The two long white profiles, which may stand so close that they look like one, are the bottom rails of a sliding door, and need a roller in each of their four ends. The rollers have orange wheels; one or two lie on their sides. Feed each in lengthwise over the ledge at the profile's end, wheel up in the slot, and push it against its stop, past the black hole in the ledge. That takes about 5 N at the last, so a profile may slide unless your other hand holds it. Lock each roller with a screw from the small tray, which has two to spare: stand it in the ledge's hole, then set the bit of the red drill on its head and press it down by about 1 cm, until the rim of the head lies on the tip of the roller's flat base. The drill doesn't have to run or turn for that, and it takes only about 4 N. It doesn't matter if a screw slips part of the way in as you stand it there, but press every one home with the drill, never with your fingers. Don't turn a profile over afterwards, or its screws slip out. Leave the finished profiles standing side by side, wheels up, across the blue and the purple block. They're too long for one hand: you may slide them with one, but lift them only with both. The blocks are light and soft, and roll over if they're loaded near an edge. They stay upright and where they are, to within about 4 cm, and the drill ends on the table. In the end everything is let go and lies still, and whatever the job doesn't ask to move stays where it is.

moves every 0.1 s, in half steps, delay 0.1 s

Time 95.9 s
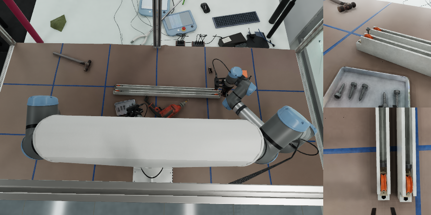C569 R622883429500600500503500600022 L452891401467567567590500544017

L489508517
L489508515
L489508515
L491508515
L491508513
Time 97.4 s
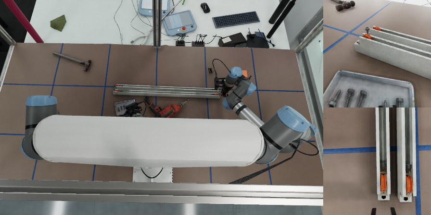C569 R622883429500600500503500600022 L450894405467567567590500544017

L498508500
L498508500
L498508500
L498508500
L500506500
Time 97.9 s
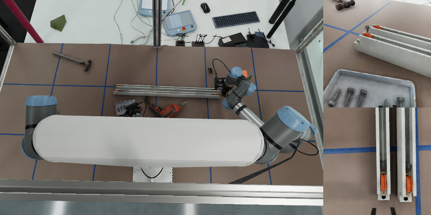C569 R622883429500600500503500600022 L450895405467567567590500544017

hold
hold
hold
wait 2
L500500500500502500483
L500500500500502500483
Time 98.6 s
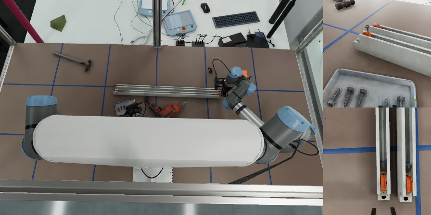C569 R622883429500600500503500600022 L450896405467567567590500544017

L500500500500502500483
hold
L498500498500500500489
L498500498500500500489
L498500498500500500489
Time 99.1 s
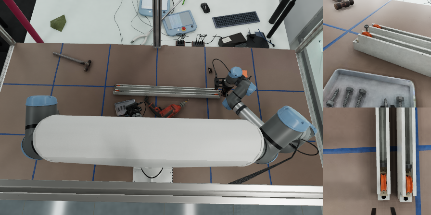C569 R622883429500600500503500600022 L450896405468567567590500543011

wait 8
L502460500
L502388500
L500352500
L498368502
L496404502
L496446502
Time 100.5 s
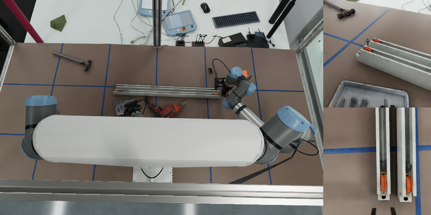C569 R622883429500600500503500600022 L450882405468567567590500543011

L496472502
L498486504
L498494504
L498496504
L498498504
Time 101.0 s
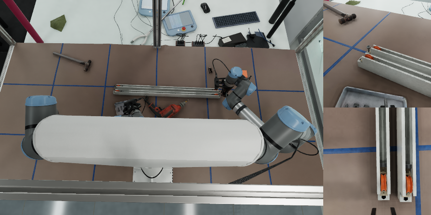C569 R622883429500600500503500600022 L450877405468567567590500543011

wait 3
L496502504500498498490
L485510509497492490490
L469522518493482480490
L450536527490470467490
L434548536485460455490
L421554543480450441490
L413554548476444431490
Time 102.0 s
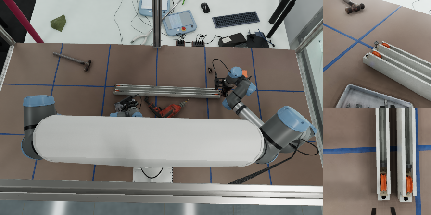C569 R622883429500600500503500600022 L444881408469573561584491553011

L409548550473440424490
L409534548469438418490
L411516542467438416490
L414496534467440416490
L417476523465446418490
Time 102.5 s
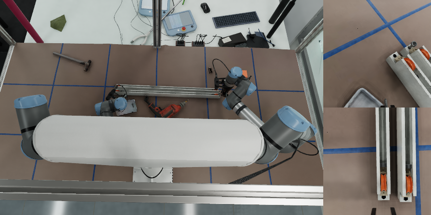C569 R622883429500600500503500600022 L431888415486590541556473578011

L421458513465452422490
L426444501465460428490
L431434492468466436490
L437434486472474446490
L447440483477480457490
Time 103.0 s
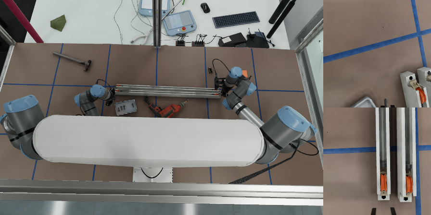C569 R622883429500600500503500600022 L419882417515596525523472593011

L461454484482486469490
L473468488489492481490
L484482493493496488490
L492490497496498494490
L496496498
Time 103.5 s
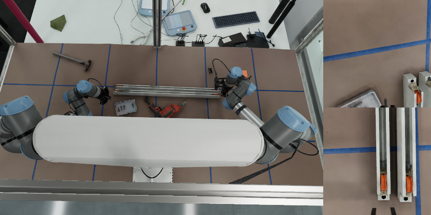C569 R622883429500600500503500600022 L414875415529594518513478597011

hold
hold
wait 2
L501506508500498498490
L506516524495496490490
L511528545489494481490
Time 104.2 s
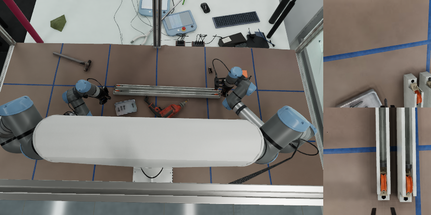C569 R622883429500600500503500600022 L413875415530594517512479597011

L516536567482492471490
L514540585478492463490
L504536596471492460490
L492526595469494460490
L480514587469496462490
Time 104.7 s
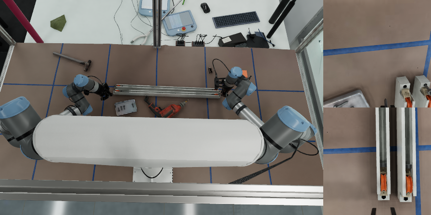C569 R622883429500600500503500600022 L415881425543590510505487599011

L475502572474498468490
L475496552478500477490
L482494533487500485490
L489496519492500493490
L495496510
